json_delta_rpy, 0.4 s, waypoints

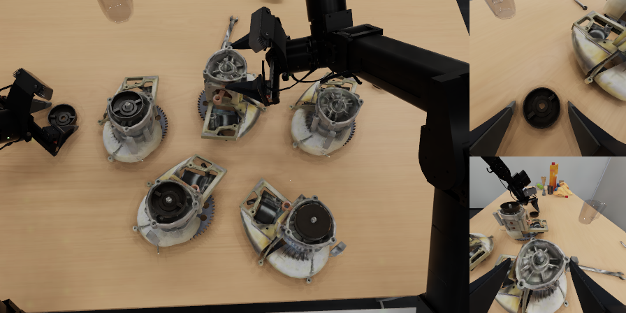R 465 -19 114, 10 93 -36, 99 -11 0, 87. L 427 333 14, 56 -50 -66, -67 -74 0, 78. Camera 10 6 709, 42 -3 -91, -4 -100 1

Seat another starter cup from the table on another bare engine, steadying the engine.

{"right": {"position": {"x": -0.2, "y": 0.1, "z": -0.8}, "rotation": {"roll": 0.0, "pitch": 0.0, "yaw": -0.1}, "grip": 0.61}, "left": {"position": {"x": -0.1, "y": -0.1, "z": 0.5}, "rotation": {"roll": -0.4, "pitch": 0.1, "yaw": 0.0}, "grip": 0.27}}
